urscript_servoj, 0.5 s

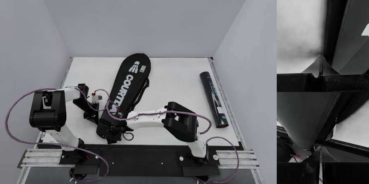R joints 72 118 81 -28 -3 85, 78 163 38, 5 42 -91, -11 -90 -42, 0. L joints 2 98 49 -49 26 11, 197 248 18, -10 -43 -90, -11 -89 44, 0. Camera -163 -7 854, 57 1 -82, 1 -100 -1
servoj([1.2623, 2.0547, 1.4086, -0.4905, -0.0597, 1.4765]) # right
rq_move(255) # right
servoj([0.0376, 1.7069, 0.8474, -0.8550, 0.4474, 0.1990]) # left
rq_move(255) # left

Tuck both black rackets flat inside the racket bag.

servoj([1.2620, 2.1044, 1.4682, -0.5924, -0.0411, 1.4841]) # right
servoj([0.0376, 1.7042, 0.8504, -0.8560, 0.4474, 0.1990]) # left
